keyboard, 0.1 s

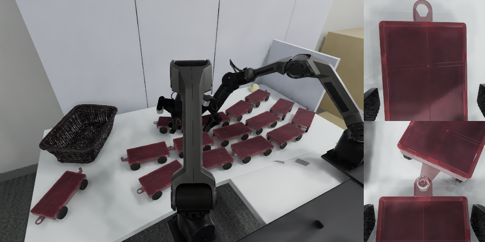R 88 534 731, -54 82 -21, -35 1 94, 93. L -42 529 729, -27 92 29, 9 -27 96, 97. Camera 569, 0 58 81, 100 0 0

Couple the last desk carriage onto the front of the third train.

R> a9 r10 w2 e1 j2 L> a3 r14 s3 q1 x3
